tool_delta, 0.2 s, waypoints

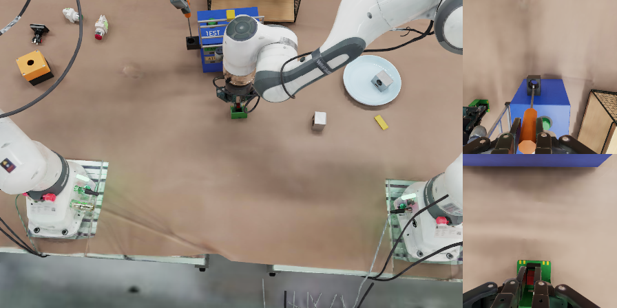R 21 1025 533, 1 100 0, 100 -1 10, 11. L -124 804 716, 22 97 -7, -9 9 99, 17. Camera 1061, 0 94 34, 100 0 0

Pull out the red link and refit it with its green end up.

R499501500501499500489 L500500500500500500483
